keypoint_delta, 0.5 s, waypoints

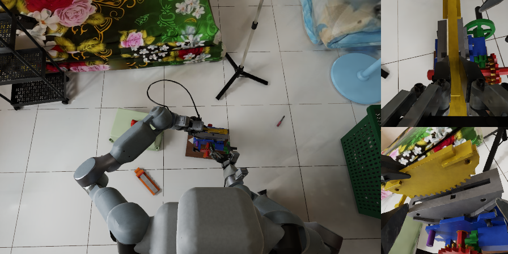R 146 1250 341, -26 32 91, 88 47 8, 100. L 84 1213 400, 71 70 7, -11 21 -97, 11. Camera 1515, 0 95 32, 100 0 0

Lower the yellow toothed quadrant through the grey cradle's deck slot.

R500500500496498500504502500 L497511502501498511499502489
